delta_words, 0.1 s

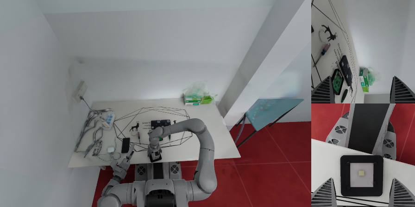R -36 1203 430, -1 100 -1, -95 -1 -30, 117. L -210 1048 420, 34 16 93, 19 -98 10, 119. Camera 1258, -2 75 66, 100 2 0

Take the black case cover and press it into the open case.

R right 2 down 15 away 2 tipaway 0 open 2 L right 0 open 1
